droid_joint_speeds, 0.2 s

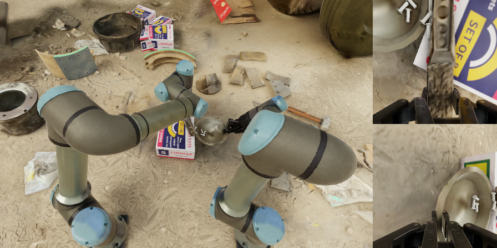R joints 62 -81 123 -114 -57 -30, 466 -239 87, 2 61 -79, 4 79 62, 12. L joints 49 -65 91 -119 -87 -61, 579 -9 125, 6 2 -100, -35 94 -1, 38. Camera -96 1 991, 56 -3 -83, -1 -100 3

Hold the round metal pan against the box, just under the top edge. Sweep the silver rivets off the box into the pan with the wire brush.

[0.00, 0.00, 0.00, 0.00, 0.00, 0.00, 1.00, -0.02, 0.04, -0.07, 0.03, 0.00, -0.02, 1.00]
